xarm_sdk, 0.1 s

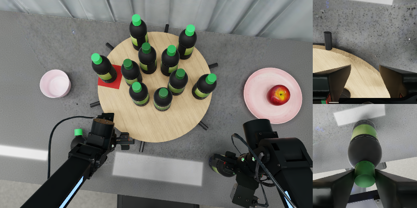R 230 -226 207, -26 9 -96, -33 -95 0, 28. L 328 155 81, 23 -11 -97, 1 99 -11, 57. Camera 314 1 853, 18 1 -98, 0 -100 -1
right.set_servo_cartesian([229.8, -226.1, 206.9, 179.8, 15.9, -19.1])
right.set_gripper_position(282)
left.set_servo_cartesian([327.9, 155.4, 81.0, -173.3, 13.1, -179.1])
left.set_gripper_position(562)

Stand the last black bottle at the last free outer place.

right.set_servo_cartesian([230.0, -226.1, 206.7, 179.9, 15.9, -19.0])
right.set_gripper_position(0)
left.set_servo_cartesian([337.0, 218.5, 80.3, -176.1, -0.9, -177.4])
left.set_gripper_position(575)
